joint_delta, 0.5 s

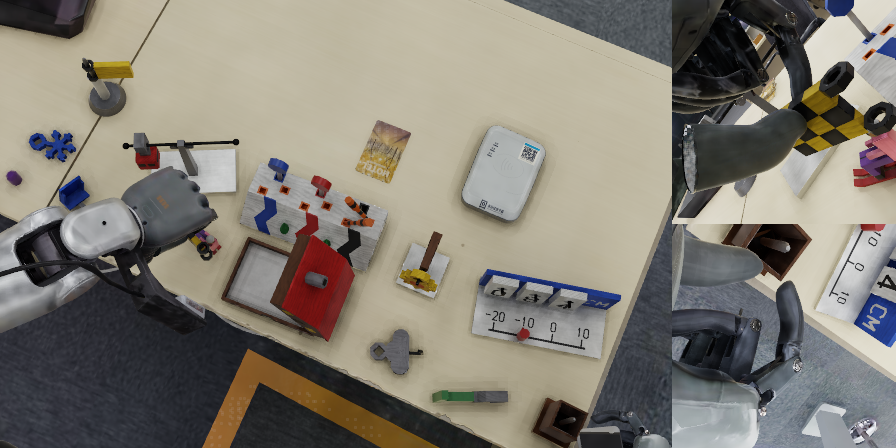R joints 5 -35 29 -101 9 -17 12, 343 -248 109, 9 76 -65, 98 4 18, 13, tips -39 153 33, -10 163 83, -19 121 31, -40 123 35, -59 115 34. L joints -2 44 -23 -110 -57 -31 2, 331 310 97, 14 20 -97, -87 49 -2, 7, tips 45 -121 78, 40 -139 115, 16 -111 61, -1 -116 67, -23 -112 66. Camera 140 -5 1228, 25 13 -96, 47 -88 0

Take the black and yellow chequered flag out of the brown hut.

R500500500500500500500502t501500500i500499500 L545562513572493623414493t500500500
